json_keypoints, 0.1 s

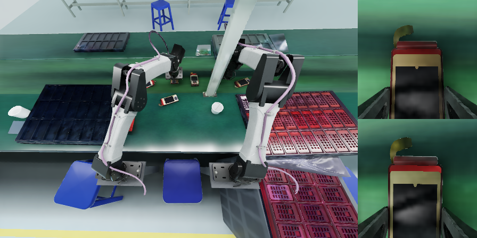R 573 -254 40, 39 24 -89, -2 -96 -27, 54. L 577 30 40, 56 2 -83, 3 -100 -1, 54. Camera 22 -20 558, 41 3 -91, 2 -100 -2
{"right": {"points": [526.0, -282.6, 146.8, 574.1, -218.5, 50.2, 572.5, -289.5, 30.4]}, "left": {"points": [510.4, 27.5, 139.6, 578.4, -6.5, 39.7, 576.2, 67.0, 40.3]}}

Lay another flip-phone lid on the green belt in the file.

{"right": {"points": [528.2, -277.8, 133.8, 576.3, -219.3, 36.2, 576.0, -275.1, 20.0]}, "left": {"points": [509.8, 21.2, 120.1, 576.0, -6.5, 19.7, 575.7, 51.0, 20.1]}}
